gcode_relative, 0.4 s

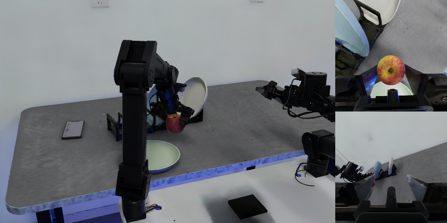R 227 -240 207, 93 35 -13, 26 -86 -44, 90. L 336 61 85, 28 -33 -90, -76 -65 0, 68. Camera -668 433 598, 87 -30 -40, -32 -95 0

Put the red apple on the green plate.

T2 G91 G1 X-9.4 Y17.0 Z1.5 A0.1 B0.1 C1.1 S27.4
